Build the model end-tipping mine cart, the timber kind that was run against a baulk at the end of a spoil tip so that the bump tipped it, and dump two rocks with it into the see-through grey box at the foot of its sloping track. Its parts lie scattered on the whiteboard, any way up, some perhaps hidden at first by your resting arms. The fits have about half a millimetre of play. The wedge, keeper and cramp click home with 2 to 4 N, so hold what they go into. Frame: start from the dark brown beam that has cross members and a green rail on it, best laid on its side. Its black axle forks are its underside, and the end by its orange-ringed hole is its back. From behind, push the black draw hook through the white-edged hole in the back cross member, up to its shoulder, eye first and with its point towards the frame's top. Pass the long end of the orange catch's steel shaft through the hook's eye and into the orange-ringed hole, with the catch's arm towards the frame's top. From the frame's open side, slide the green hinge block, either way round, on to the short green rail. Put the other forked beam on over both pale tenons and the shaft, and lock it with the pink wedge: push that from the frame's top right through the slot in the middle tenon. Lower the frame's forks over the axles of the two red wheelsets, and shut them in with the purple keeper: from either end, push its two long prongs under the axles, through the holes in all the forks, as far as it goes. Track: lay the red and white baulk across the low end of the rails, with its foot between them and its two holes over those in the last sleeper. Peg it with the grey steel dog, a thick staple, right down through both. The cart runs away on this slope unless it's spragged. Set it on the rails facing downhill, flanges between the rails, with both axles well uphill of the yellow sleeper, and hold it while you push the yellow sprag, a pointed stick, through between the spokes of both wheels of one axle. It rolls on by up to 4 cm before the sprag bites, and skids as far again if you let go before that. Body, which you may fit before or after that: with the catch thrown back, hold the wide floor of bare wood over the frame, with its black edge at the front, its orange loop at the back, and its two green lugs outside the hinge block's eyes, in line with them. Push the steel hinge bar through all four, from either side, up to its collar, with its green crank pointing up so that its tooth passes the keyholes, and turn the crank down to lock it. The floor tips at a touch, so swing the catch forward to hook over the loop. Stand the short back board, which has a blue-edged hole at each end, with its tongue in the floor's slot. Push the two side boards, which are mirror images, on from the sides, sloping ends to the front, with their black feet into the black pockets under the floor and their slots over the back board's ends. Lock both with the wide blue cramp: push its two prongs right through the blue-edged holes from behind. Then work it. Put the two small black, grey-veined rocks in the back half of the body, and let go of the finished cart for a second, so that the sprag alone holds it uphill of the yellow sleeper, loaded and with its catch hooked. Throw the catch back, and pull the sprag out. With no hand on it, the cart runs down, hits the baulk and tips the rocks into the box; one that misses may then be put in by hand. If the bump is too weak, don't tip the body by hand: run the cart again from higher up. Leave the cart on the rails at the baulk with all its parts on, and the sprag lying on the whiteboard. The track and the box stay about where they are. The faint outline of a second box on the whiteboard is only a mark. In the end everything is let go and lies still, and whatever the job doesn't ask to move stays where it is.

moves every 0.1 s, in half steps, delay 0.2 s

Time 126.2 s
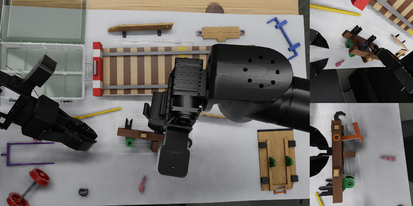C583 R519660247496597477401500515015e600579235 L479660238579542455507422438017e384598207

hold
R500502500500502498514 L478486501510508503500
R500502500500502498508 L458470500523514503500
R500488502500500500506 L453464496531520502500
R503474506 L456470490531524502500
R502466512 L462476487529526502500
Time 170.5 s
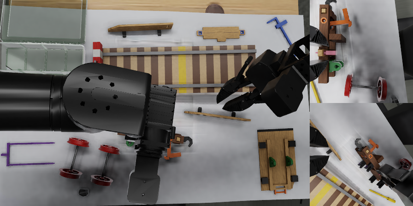C583 R552647260458584467431494572014e623573212 L508658242498599487401500515017e426580247

L504498497500500498487
L504498497500500498487
L503498495500502498487
L503498495
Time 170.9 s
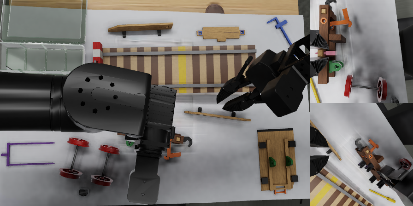C583 R552647260458584467431494572014e623573212 L508658242498599487401500515014e426580247

L503498495
L503498495
L504498497
L504498497
L504498497
L504498497
L504498497
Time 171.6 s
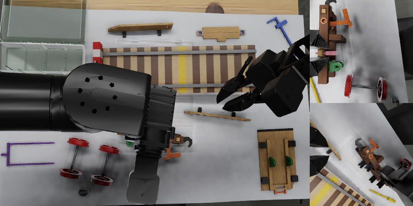C583 R552647260458584467431494572014e623573212 L508658242498599487401500516014e426579247

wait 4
R505474509502496502500 L500486500
R513450520503494506500 L500472500
R519428536508492517500 L508450513498496500490
R524420539513488524500 L517436524494492501490
R515430534518488528510 L516438546487484494490
R504438530520488528510 L510446561480478487490
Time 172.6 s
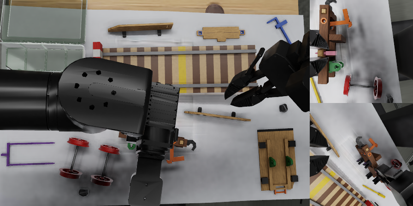C583 R555635263451580466427483566014e623572212 L510649242499599483401501514014e425577248

R486450518522490525522 L491462568479472481490
R473458512524494525518 L482470559481472478490
R456466502525496523526 L470478548481474478490
R445472497529496520519 L471478542480476474490
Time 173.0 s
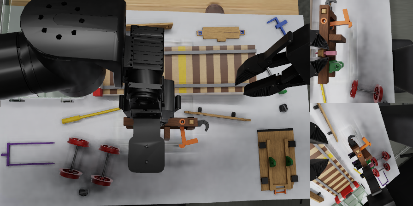C583 R552624267437574475429459557034e623571211 L510641252515594470401515497014e421577246

R434482489530496516526 L467484539483478476490
R432490487528500512519 L466486535485480478490
R446492487519500507512 L473488526488486484490
R445498485517500506509 L475490524490488483490
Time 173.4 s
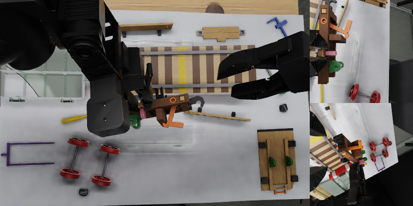C583 R539620266429569489435440545062e625571208 L505636259537585462407531480014e411580242

R436506487521502505506e506512485 L475490522487488482490
R429508482521502505500e504514485 L467490525487486482490
R433510485517502504500 L469490524487486482490
R444514488512500502500 L471492522490488483490
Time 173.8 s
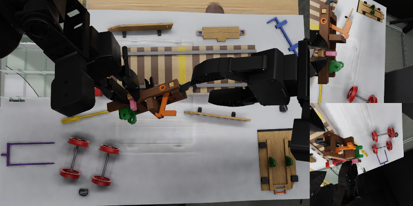C583 R527622264426567500438431538070e626571205 L500634263551575458414541469014e406582238

R452514490510500501500 L474494518492490487490
R460512491508500501500 L478494515492492489490
R475506491 L486496512495494493490
R481508495 L491500507
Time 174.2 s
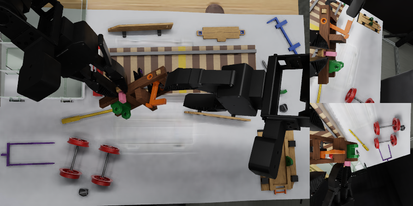C583 R517624263426567507439428533070e625573205 L496632266561566457421547461014e403585236

R482512500502500500500 L496500503
R482512498
R486508498
R486508500502500500500
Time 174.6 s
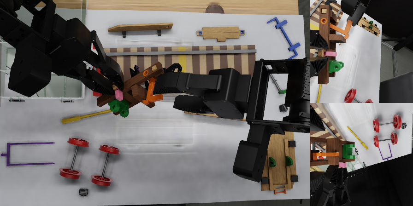C583 R514626262426566507439428532070e625575207 L495632266562565457422548459014e402585235

R486508500
R486508498
R490506499
R494504499
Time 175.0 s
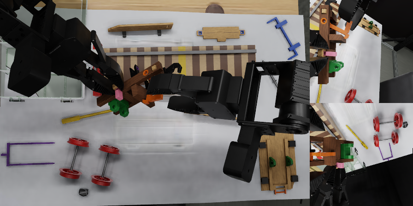C583 R512628262426566508439428531070e624576208 L495632266562565457422548459014e402585235

hold
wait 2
R490508497500502500500
R483516496
R481516493498502498500
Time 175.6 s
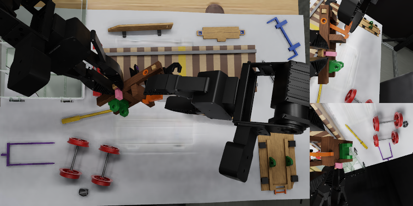C583 R510629262426566509439428532070e623577209 L495632267562565457422548459014e402585235

R486512498
R488510500
R488512502
R490512501
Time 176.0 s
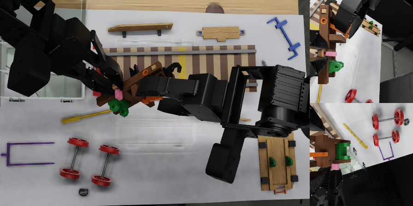C583 R507631261426567509439428533070e622579210 L494632267562565457422548459014e402585235

R492510503
R494506503
R496506503
R498504502500500500460
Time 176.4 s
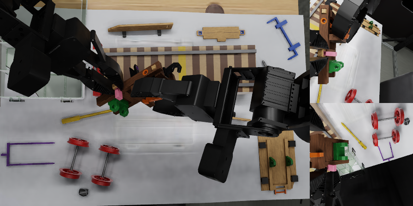C583 R505633261426567509439428533070e621580211 L494632267562565457422548459014e402585235

R500502502500500500460
R501500504500500500460
R502500502500500500460
R502500502500500500460
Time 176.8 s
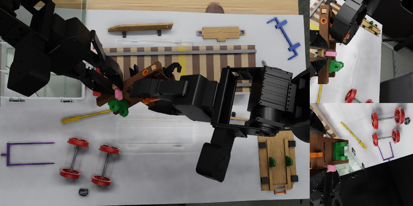C583 R505634261426567509439428533060e621580212 L494632267562565457422548459014e402585235

R502500502500500500460
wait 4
L500500500500500500514
L500500500500500500510
L500500500500500500508
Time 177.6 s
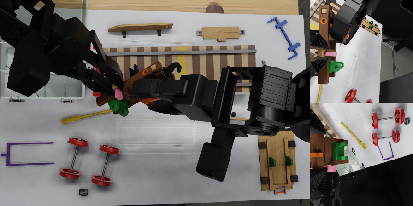C583 R505633261426567508439428533060e621580212 L494632267562565457422548459014e402585235

hold
hold
hold
hold
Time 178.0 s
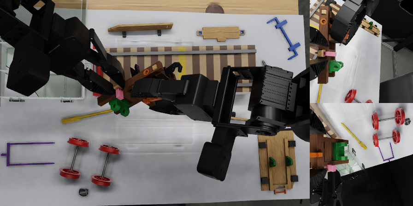C583 R505634262426567508439428533060e621580212 L495632267563565457422548459023e402585235

L491492505
L483484510
L480480517
L480478517
L459492514505494503500
L439508508507486505500
